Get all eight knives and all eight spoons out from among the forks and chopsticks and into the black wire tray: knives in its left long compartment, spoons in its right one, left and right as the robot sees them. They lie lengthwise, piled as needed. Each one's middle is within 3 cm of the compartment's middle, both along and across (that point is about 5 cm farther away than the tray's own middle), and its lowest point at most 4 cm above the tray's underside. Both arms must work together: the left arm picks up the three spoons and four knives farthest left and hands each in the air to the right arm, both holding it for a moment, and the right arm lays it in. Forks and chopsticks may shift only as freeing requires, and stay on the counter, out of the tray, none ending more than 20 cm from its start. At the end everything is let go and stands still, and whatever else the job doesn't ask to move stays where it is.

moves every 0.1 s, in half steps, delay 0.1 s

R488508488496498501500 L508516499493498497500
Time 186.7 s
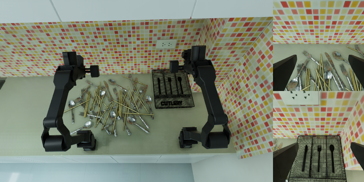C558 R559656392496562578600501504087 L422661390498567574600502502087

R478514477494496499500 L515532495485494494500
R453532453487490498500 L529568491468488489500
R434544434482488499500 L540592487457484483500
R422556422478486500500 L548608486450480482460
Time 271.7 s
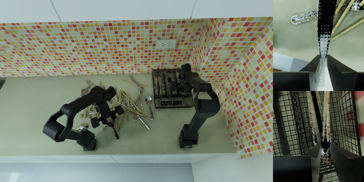C558 R574721389515595527598490483020 L457711323520589459588502548009

R500500500500500500495
hold
hold
hold
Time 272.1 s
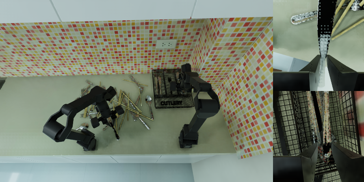C558 R574721389515595527598489483023 L457711323520589460588502548009

hold
R500490498
R497480494
R487460486
R480448477
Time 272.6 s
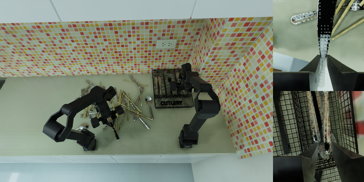C558 R573718388515595526598489483023 L457711323520589459588502548009

R479456475
R480468479
R488484490
R497494496
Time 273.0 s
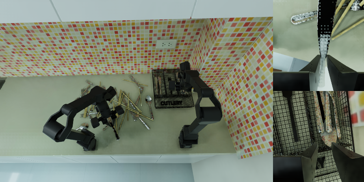C558 R569711383515595526598489483023 L457711323520589459588502548009

hold
hold
hold
R490498500496490501494
R478494500492478503494
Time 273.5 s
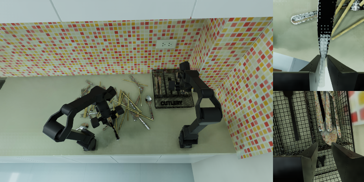C558 R569710383515595526598489484020 L457711323520589459588502548009

R460490501484456503490
R445490501478440504491
R457492511477430496500
R477496520478428490506
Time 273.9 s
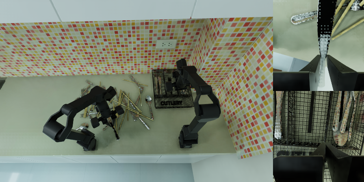C558 R561709383505598518598492517001 L457711323520589459588502548009

R499498531481424481505
R510498537484424476505
R517500538483422474505
R515502538483422474505
